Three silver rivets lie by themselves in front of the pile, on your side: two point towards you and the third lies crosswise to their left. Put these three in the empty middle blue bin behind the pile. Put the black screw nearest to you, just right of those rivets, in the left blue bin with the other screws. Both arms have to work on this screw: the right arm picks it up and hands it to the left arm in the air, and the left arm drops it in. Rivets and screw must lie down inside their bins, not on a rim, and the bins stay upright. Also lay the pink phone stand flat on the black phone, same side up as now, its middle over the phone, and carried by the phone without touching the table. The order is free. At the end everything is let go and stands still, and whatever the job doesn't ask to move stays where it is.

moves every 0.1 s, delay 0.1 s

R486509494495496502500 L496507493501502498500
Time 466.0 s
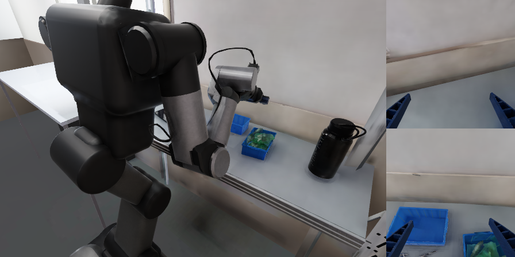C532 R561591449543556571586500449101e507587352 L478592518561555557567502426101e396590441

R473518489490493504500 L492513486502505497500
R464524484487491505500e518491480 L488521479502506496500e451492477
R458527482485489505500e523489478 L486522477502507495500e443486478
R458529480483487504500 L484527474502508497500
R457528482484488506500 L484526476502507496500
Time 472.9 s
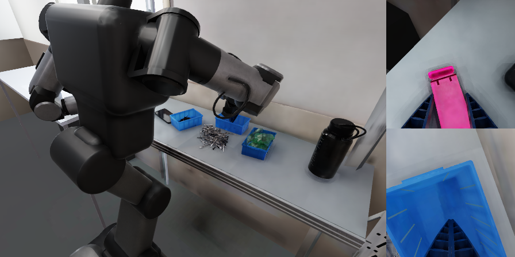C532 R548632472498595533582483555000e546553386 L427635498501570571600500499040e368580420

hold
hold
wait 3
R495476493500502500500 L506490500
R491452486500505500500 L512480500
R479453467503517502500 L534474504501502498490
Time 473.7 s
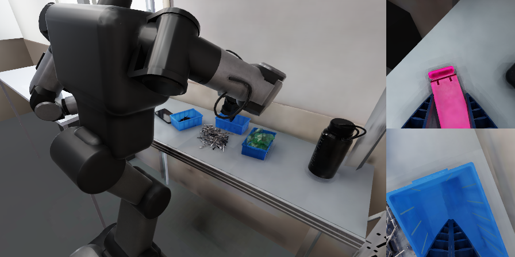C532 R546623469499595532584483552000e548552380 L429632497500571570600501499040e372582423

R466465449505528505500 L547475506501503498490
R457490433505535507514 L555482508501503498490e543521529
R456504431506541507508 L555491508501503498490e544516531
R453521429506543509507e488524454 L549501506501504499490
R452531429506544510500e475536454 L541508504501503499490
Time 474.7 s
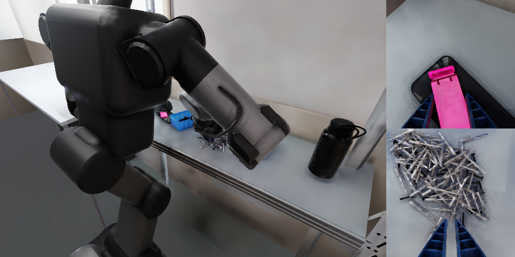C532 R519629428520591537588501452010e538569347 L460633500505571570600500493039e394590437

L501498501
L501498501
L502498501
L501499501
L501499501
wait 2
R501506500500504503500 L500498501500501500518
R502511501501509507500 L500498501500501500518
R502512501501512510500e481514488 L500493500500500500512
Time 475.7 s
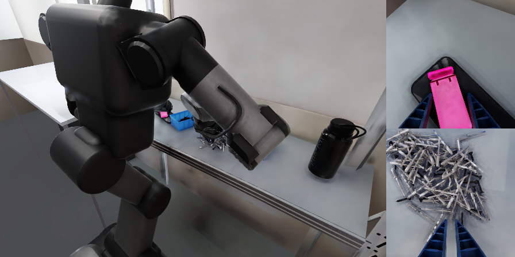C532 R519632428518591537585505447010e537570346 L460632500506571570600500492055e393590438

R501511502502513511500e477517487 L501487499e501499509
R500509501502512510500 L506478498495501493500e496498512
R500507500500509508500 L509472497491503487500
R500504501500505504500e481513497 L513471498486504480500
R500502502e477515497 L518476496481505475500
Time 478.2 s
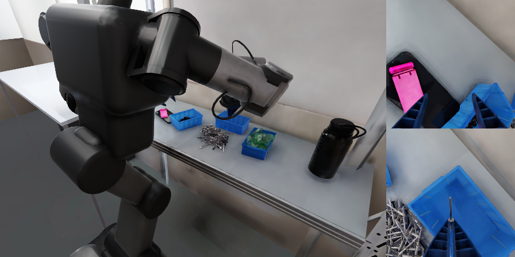C532 R545626472488593533594500535002e548552382 L470616497546579540588453491056e384587443

R502529506
R499516502
R498507500
hold
hold
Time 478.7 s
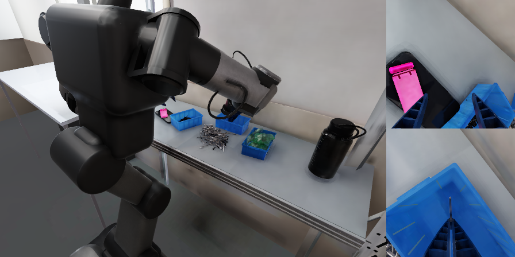C532 R546633473487594533594501534002e545554387 L470616497546579540588453491056e384587443

hold
R499500501501499500514
R500499500500499500510
R495476494500499500506
R491452489500498499500
R479449473499490496500
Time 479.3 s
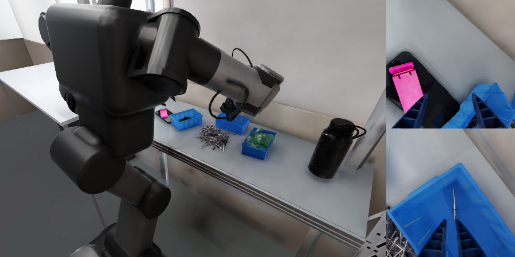C532 R543624470487594532593501536012e547552383 L470616497546579540588453491056e384587443

R466458456497483493500
R457480444495478492500
R454496439494476491500
R455516439494477492500e508489479
R458528443494477492500e504493486
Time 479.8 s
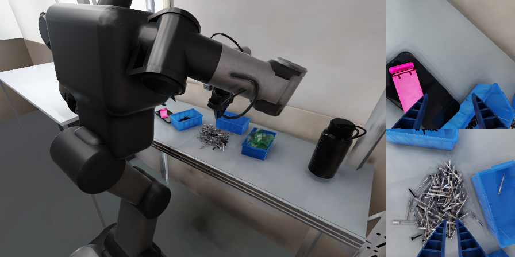C532 R523615444491597521574492567012e553546372 L470616497546579540588453491056e384587443

R474533460495482493500
R484533479496487496500
R492520491498494498500
R496506496e501497503
Re502494502
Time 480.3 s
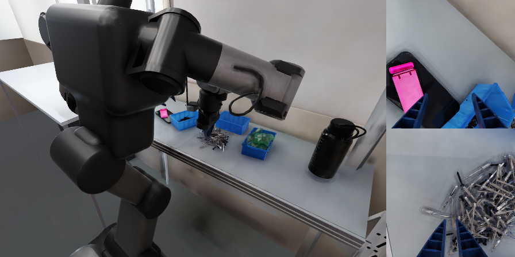C532 R515627433495599514559491580012e553548370 L470616497546579540588453491056e384587443

hold
hold
hold
R501510502
R502520504
R501522502499499501500
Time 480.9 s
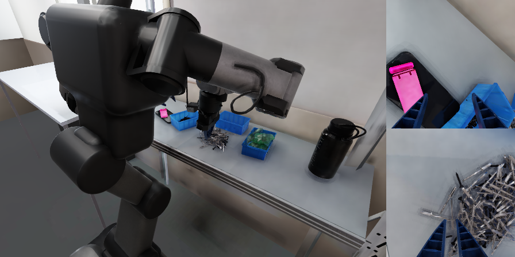C532 R516631434496599515558490581012e553547370 L470616497546579540588453491056e384587443

R500518501e499501505
R501512500e500497506
R501506500
R501502501500500499488
R500501501500500499488
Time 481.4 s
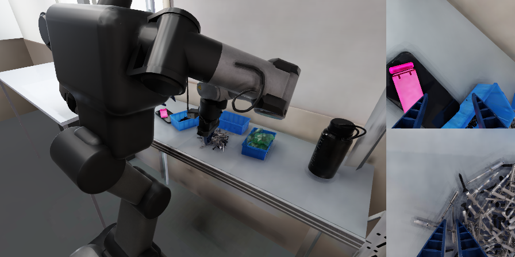C532 R516636434495599514557491581003e552548372 L470616497546579540588453491056e384587443

hold
hold
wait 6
R500495499
R500490499
R500482500
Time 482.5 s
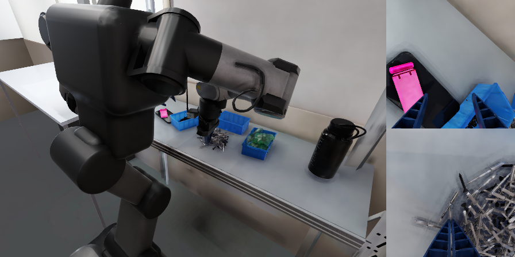C532 R516634433495599514557492581001e553547372 L470616497546579540588453491056e384587443

R501477501
R506478506
R510481511e506479506
R512494512e504485508
R513505513
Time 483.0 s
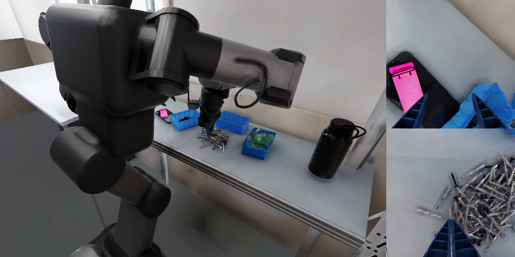C532 R518626437495599514557491581001e555542373 L470616497546579540588453491056e384587443

R507510506
R502509503
R501506500
R500503500
hold
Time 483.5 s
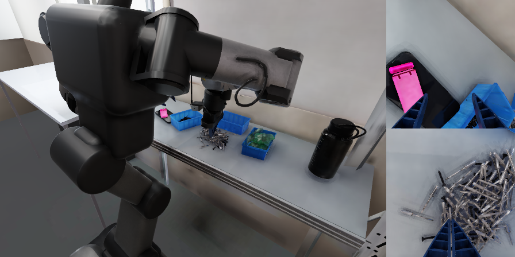C532 R520629438495599514558491581001e554542375 L470616497546579540588453491056e384587443

hold
hold
R500500500500500501514
R500500500500500501508
R501494499
R500487498
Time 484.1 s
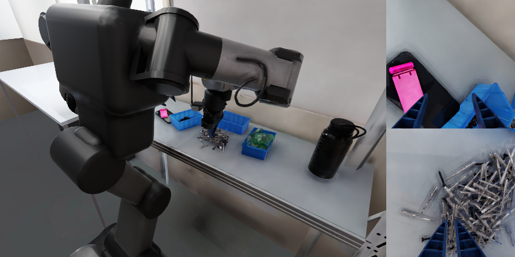C532 R520629438495599514558492581008e555541373 L470616497546579540588453491056e384587443

R500481492502508501500
R500478487504517502500
R500485478506526504500
R499492473508532506500e504492457
R498503470509536507506
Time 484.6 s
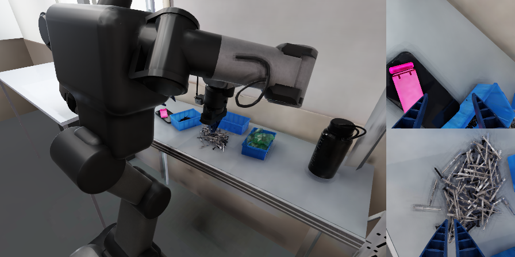C532 R521621431497597525585490552008e556539362 L470616497546579540588453491056e384587443

R498509471509538507506
R496517474508537508506
R496521480508536507500
R496518487506531506500
R494514492505526506500e478536478
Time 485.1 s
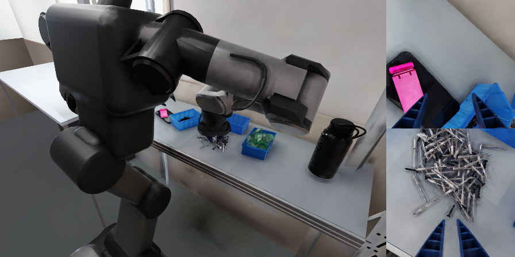C532 R522627422508592539599495490015e553544345 L470616497546579540588453491056e384587443

R496507497503514504500e483526484
R495504495500504503500
hold
hold
hold
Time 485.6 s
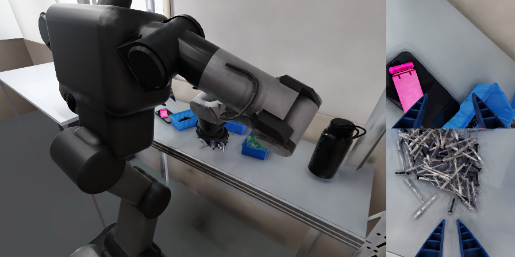C532 R521630420511591541596500473015e547553340 L470616497546579540588453491056e384587443

R500506505
R501513508
R502515507
R502513506e485521495
R501508504e483521491
R500506499
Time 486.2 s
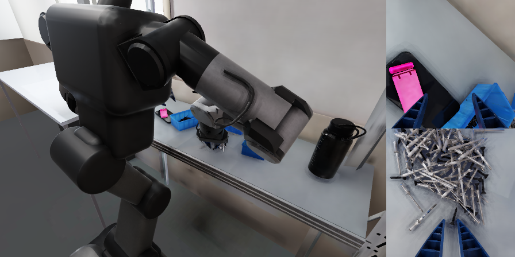C532 R521635424511590541597500474015e545557341 L470616497546579540588453491056e384587443

R501503499499501500485
R501501500499500500485
R501501500500500500495
R501501500500500500495e497503498
R501501499500500500495
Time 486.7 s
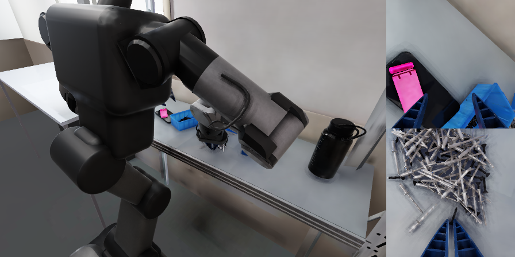C532 R521636424511590541597500474006e543560339 L470616497546579540588453491056e384587443

hold
hold
hold
hold
R498491498 L514494489501507495489
R495481497 L528488478501514490489
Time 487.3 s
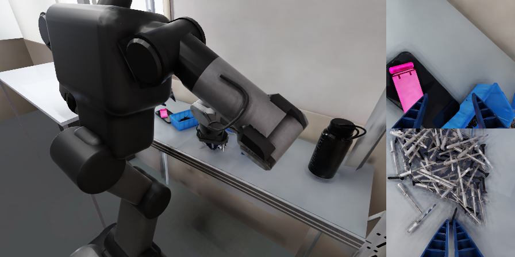C532 R521635423511591540596500473006e542561339 L473615495550577539586450487051e382586442

R489466511506497499495 L529487462501520487482
R484456525512493499495e494506497 L526488452502523485487
R476459536520488498495e486511487 L521493445502524485482
R469467540526486498495 L518495443502525484487e463479505
R463479537526484499495 L515498444501523486488e469478516
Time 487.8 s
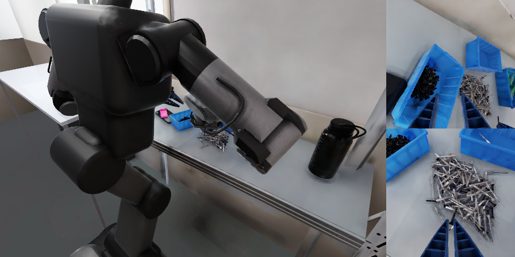C532 R512617437506576565599502489006e537563335 L488608471582555513554431453023e373583440

R461487535525484499495 L513501446501521488493
R469496525518488499495e449530476 L513501459501515491500
R480499516513494501495 L510502473500509496500
R492500508507498501495 L506500486500504498500
R500501502e491504497 L502500496
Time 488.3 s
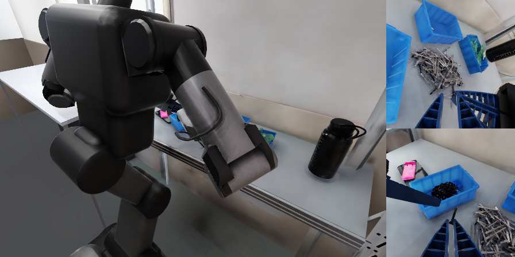C532 R498613449491553584600501510006e524571327 L494608453590544493532426442016e367578445

R502498501 L500501499
R501498501
R500498501 Le499498504
R500498501 Le499498504
hold
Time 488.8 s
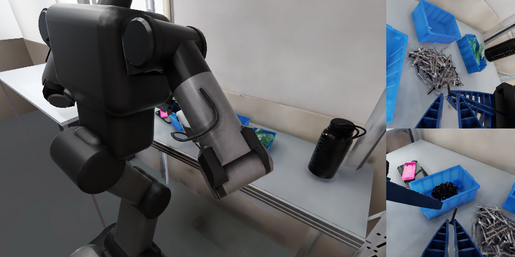C532 R497613449492552585600501509006e522572327 L494608452590544493532425441016e367578446

hold
hold
hold
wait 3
L506504500
L512507500
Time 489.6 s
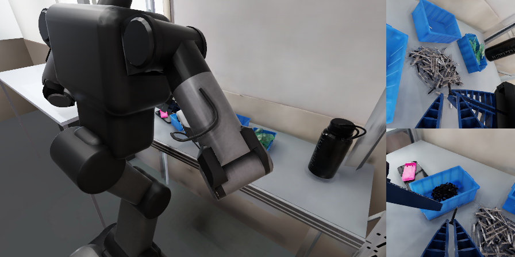C532 R498613449492552585600500509006e522572327 L495609452590544493532426441016e368578446

L514506499499500500500
L513506499
L510504499
L507503499
L504501500499500500483
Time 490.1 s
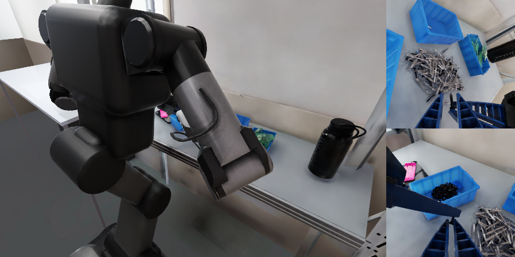C532 R498613449492552585600500509006e521572327 L500611452590544493532425442016e372581446

L501500500499500500483
hold
hold
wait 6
R500500500500500500515
R500500500500500500515
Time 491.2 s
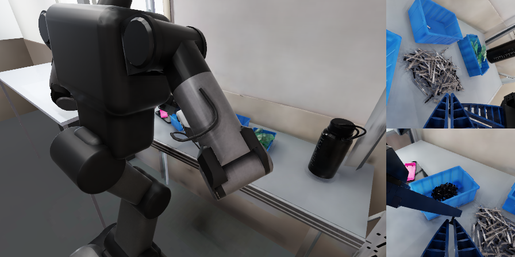C532 R498613449492552585600500509007e521572327 L501611452590544493532425443002e373582446

R500500500500500500511
L501499499
L501499499
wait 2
R504498490499499499500
R507495479498498499500
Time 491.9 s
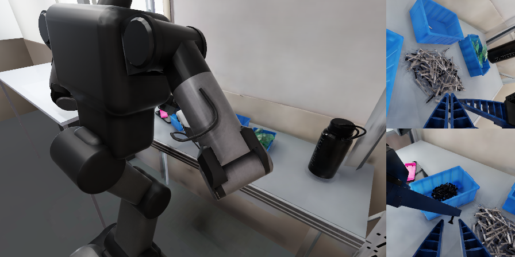C532 R498613448492552585600500510019e523571326 L500612452590544493532425443002e373582447

R515504473491495498500 L490495509501498506498
R520512472484493496500e532471500 L480491519501495512498
R525517479481490493496e538474516 L479503535501491522498
R524520484480489494500 L480520544502488533498
R525525490479488492500 L491527539503488533498e557505542
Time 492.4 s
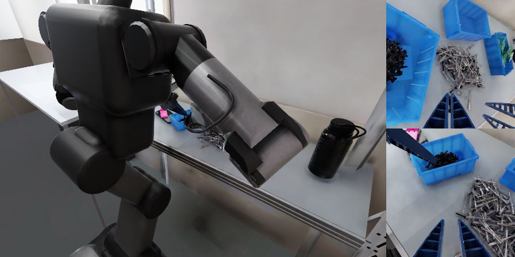C532 R506620434483575565597500525016e538559330 L490616464568573503563442449002e380582452

R522527494479488492500 L499535528502489532498e565500538
R514521500482490494500 L502532514502494522498
R507515505485492495500 L506522506501497511498
R503507506493495497500 L501513501500498505498
R502501504 L501503500
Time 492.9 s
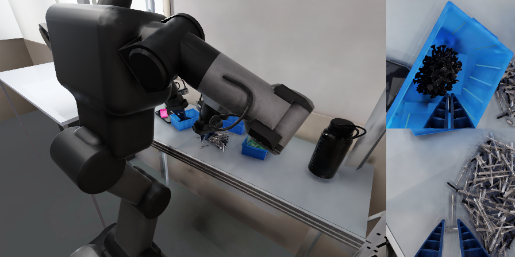C532 R512629433483591537591500541016e547556347 L490630472539591511585469457002e400584463

hold
hold
R499508504500502500500 L500499500500500500514
R497515508 L500498500500500500512
R495516507500503501500 L497487500500500500508
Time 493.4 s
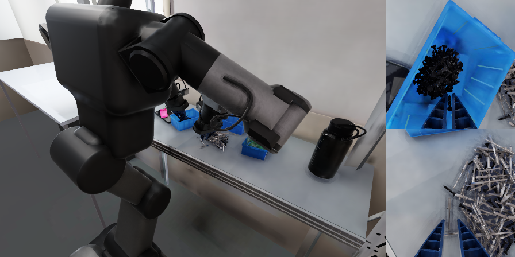C532 R511632435484591538592500540016e547558349 L490630472539591511585469457013e401583463

R497514506500504501500 L495476500501499499500
R498509503 L492469507516495497512
R499505501 L488467510529492496512e497496506
R500503500500501500484 L488474504530494497531e498498503
R500502499500501500484 L489481508531494497526
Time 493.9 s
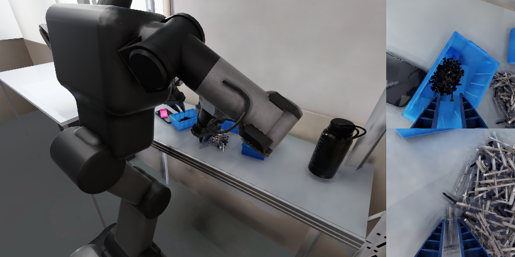C532 R510636437485591539593500537005e545562350 L485615477540580545588480458037e400583464

L494492502517497498513
L499500495
hold
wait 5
R497489496
R494477492
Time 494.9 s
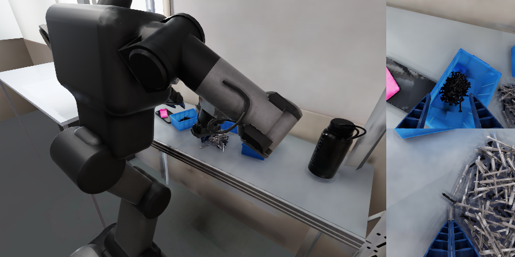C532 R510635436485591539593501536001e546560352 L484613477539572557589485457049e401583463

R505458501499493495500
R517445509498487490500
R539448531498482486500
R553460543497478483500
R563475551496478482500
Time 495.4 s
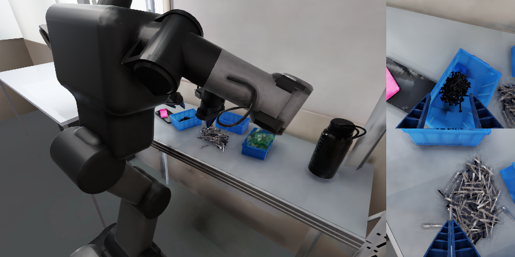C532 R522614443492595529579488560001e552550364 L484613477539572557589485457049e401583463

R562487551495477482500e505468552
R560504549495479483500e498475549
R560514548496480483500
R544531534496485487500
R531541524497490491500
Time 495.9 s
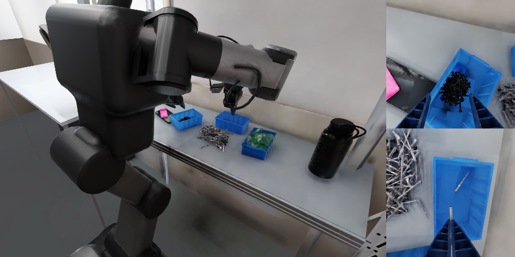C532 R551618467511597522544475586001e551542385 L484613477539572557589485457049e401583463

R515539511497495496500
R506530503
R502516500
R501506499
hold
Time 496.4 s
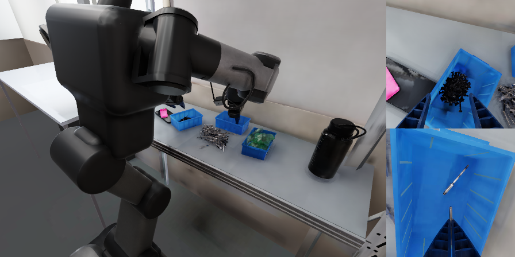C532 R555631469513597520540476589001e546547392 L484613477539572557589485457049e401583463

hold
hold
hold
R500499500501500500514
R500498500501500500512
R494479495500500500508
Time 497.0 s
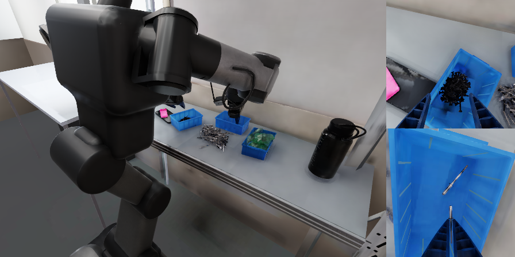C532 R555631469513597521540476589012e547545390 L484613477539572557589485457049e401583463

R489459490
R473457478498489500500
R458466464496480500500
R450483455493474501500
R448495451492470501500e510480483
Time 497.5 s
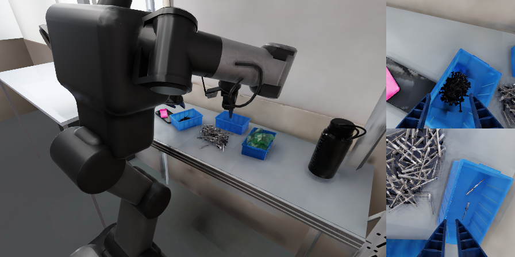C532 R539615455508598517517482597012e553539383 L484613477539572557589485457049e401583463

R448508449491468501500e507483489
R450512451491467500500
R451520454492469501500
R454526456492471501500
R467528468493478501500e495505511
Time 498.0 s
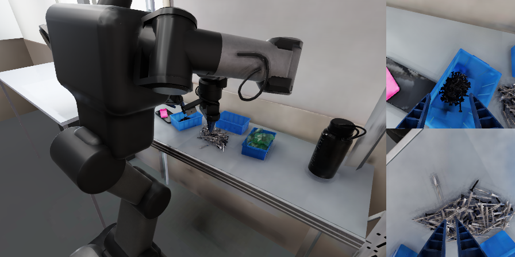C532 R513623431501600504461497592012e554536380 L484613477539572557589485457049e401583463

R479526481495485501500e496501513
R494513493498493499500
R499503497
hold
hold
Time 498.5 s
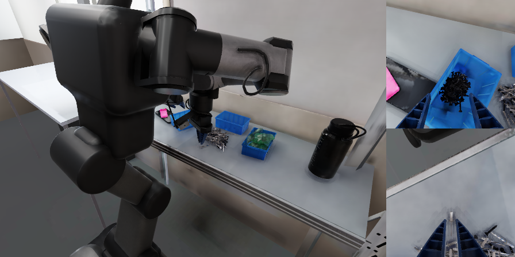C532 R508629426500600500449500586012e553539383 L484613477539572557589485457049e401583463

hold
R501507500
R502515501500501500500
R501517500500502501500
R500515499500502501500
R499510499e499497506
R499505499e499493508
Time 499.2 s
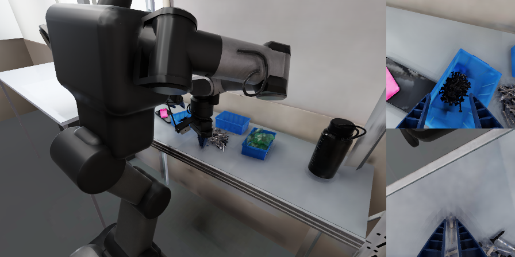C532 R509636426499600500451500587012e552541383 L484613477539572557589485457049e401583463

R501501501500500499488
R500500500500501500488
hold
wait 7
R497488497
R495476494
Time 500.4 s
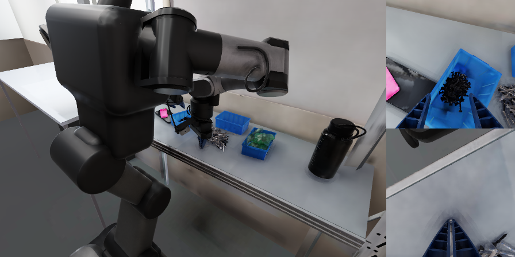C532 R508635425499600500452500588002e553537384 L484613477539572557589485457049e401583463

R505457506503510500498
R516445518505520501498
R534453540509529501498
R547465554511536501498e505477492
R555481560511540502498e501490498
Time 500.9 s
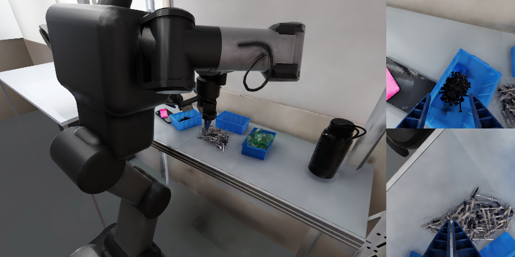C532 R519614438498599510492490599002e555528381 L484613477539572557589485457049e401583463

R557491562511541502498
R554508558510539503498
R551520556509536503498
R539536541506528503498
R527545530505520502498e485536518
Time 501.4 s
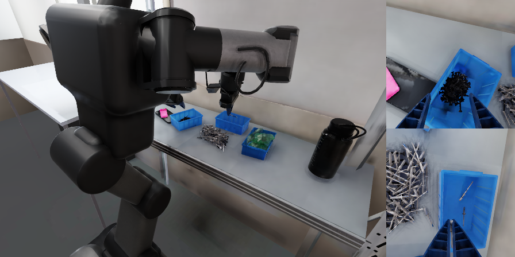C532 R546619468506596527556474579002e553532386 L484613477539572557589485457049e401583463

R513542513502510501498e487532511
R503534503500503501498
R501517501
R500506499
hold
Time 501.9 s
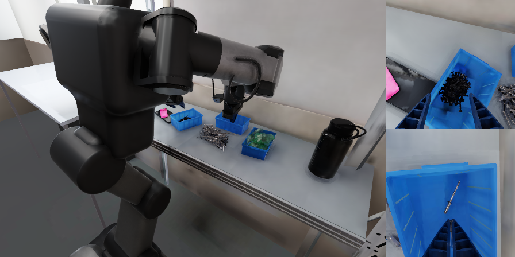C532 R549632471507596528563474573002e549542391 L484613477539572557589485457049e401583463

hold
R500500500500500500514
R500499500500500500510
R499485499500500500506
R499471498
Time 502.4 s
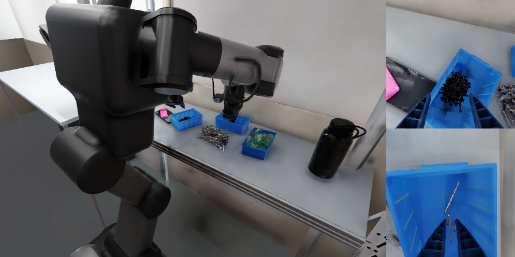C532 R549631470507596527563475573012e550540390 L484613477539572557589485457049e401583463

R497460497501500499510
R493457493500500499510
R491466492500499500534
R492476492501499500529
R496488494500500500516
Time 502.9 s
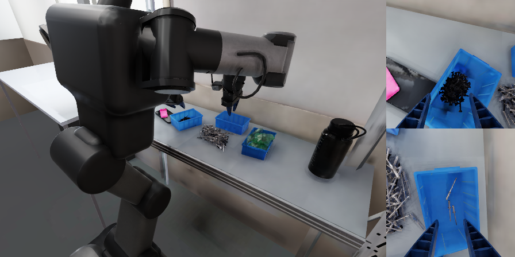C532 R546614467507596528563474573047e553533386 L484613477539572557589485457049e401583463

R499495499
hold
hold
hold
hold
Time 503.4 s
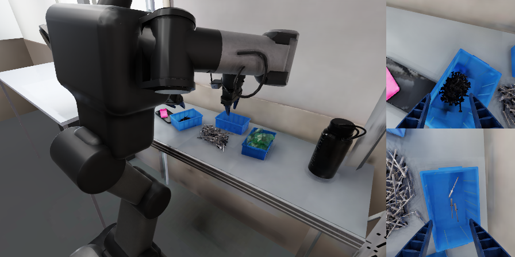C532 R545613466507596527563474574049e554532385 L484613477539572557589485457049e401583463

hold
hold
hold
hold
hold
